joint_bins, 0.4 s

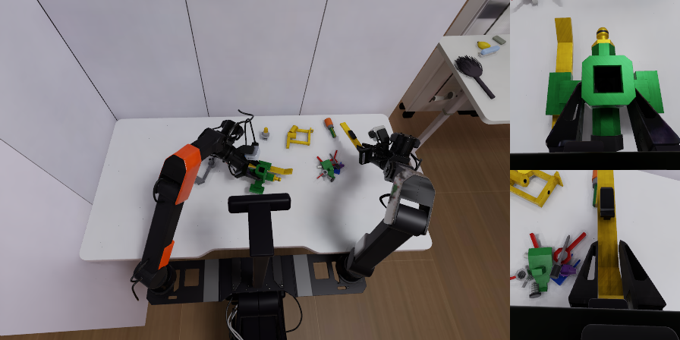R joints -24 95 -50 -9 32 -23, 391 -402 110, 80 21 -56, 26 -97 1, 21. L joints -34 130 -108 47 -50 67, 312 -27 77, -27 -76 -59, -95 32 2, 40. Camera -144 24 921, 49 -3 -87, -5 -100 1

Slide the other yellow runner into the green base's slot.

148 97 139 171 155 94 0 128 128 128 128 128 128 0
